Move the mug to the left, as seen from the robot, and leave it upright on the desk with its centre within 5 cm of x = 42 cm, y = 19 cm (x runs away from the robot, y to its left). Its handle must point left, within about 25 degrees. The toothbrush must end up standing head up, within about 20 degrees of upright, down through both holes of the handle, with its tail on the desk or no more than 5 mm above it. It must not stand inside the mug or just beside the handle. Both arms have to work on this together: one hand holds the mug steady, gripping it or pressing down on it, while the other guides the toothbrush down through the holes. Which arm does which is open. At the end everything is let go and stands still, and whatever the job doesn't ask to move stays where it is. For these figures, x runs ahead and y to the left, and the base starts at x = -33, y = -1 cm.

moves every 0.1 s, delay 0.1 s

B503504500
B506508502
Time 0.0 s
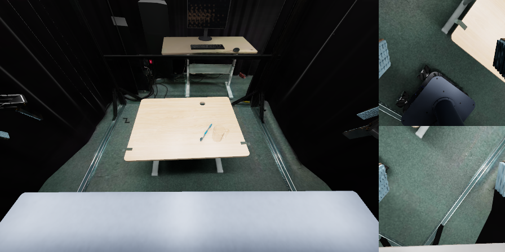C550 R624578313498595532576481562086 L377578312501595530575479563084 E500550

B509512503
B511514503
B512514504
B512514504
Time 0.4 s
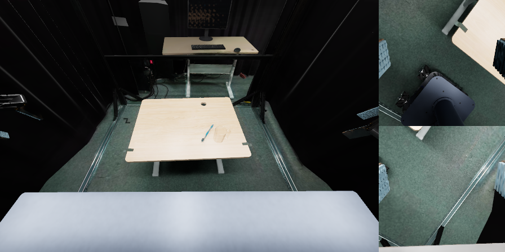C550 R620575310497595532575481563086 L374575307501595530575479563084 E500550

B512514504
B512514505
B512515505
B512515505
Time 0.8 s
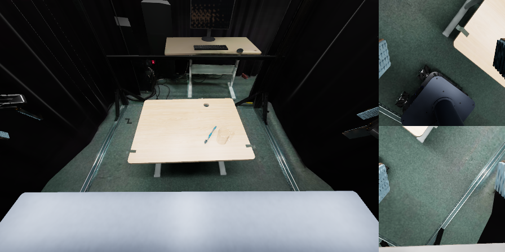C550 R621579316497595531575481563086 L374580313501595530575479563084 E500550

B512515504
B512514504
B512514504
B512514504
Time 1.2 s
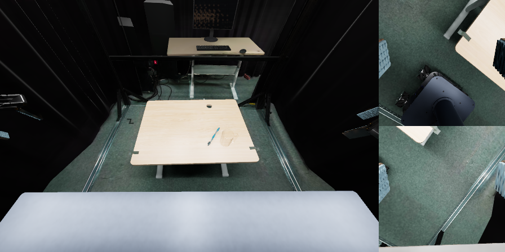C550 R623578315498595531576481562086 L376579314501595530575479563084 E500550

B512514505
B512515505
B512515505
B512515504
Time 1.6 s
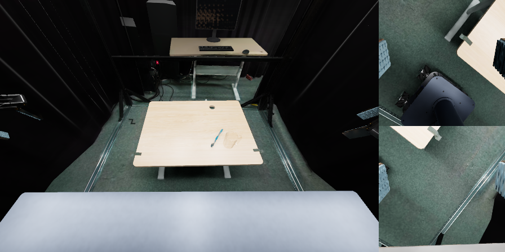C550 R623577312498595531576481562086 L377577312502595530576479562084 E500550

B512514504
B512514504
B512514504
B512514505
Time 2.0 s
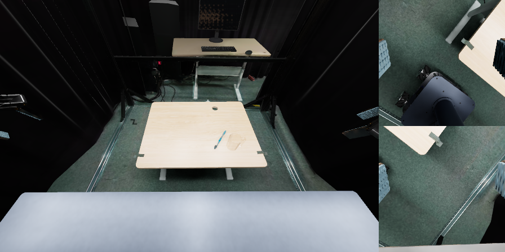C551 R619579312498595531576481562086 L372580311501595530575479563084 E500550

B512515505
B512515505
B512515504
B512514504
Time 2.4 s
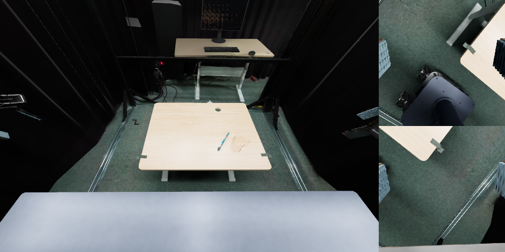C550 R622579315497595531575481563086 L375579312501595530575479563084 E500550

B512514504
B512514504
B512514505
B512515505
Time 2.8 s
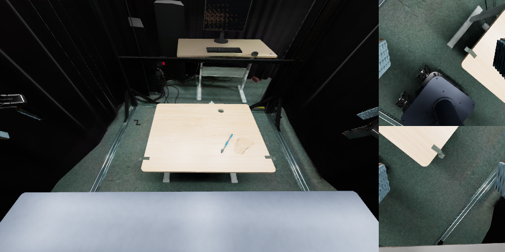C551 R625577312498595531576481563086 L378578310501595530575479563084 E500550

B512514505
B512515504
B512514504
B512515504
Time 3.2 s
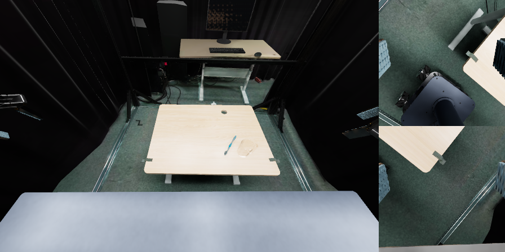C551 R621578315498595531576481562086 L374578315502595530575479562084 E500550

B512514504
B512514505
B512514505
B512515504
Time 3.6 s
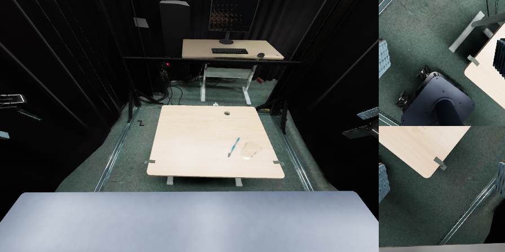C551 R622577314497595531576481563086 L376577313501595530575479563084 E500550

B512515504
B512515504
B512514504
B512514505
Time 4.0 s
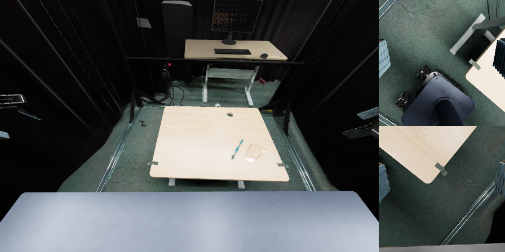C551 R625579313498595531576481562086 L378580313502595530575479562084 E500550

B511514505
B511514505
B512515504
B512515504
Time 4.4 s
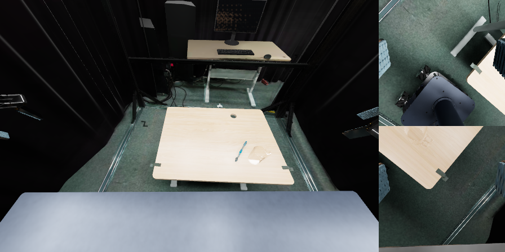C550 R624578313498595531576481562086 L377578312501595530575479563084 E500550

B512515504
B512514504
B512514505
B512514505
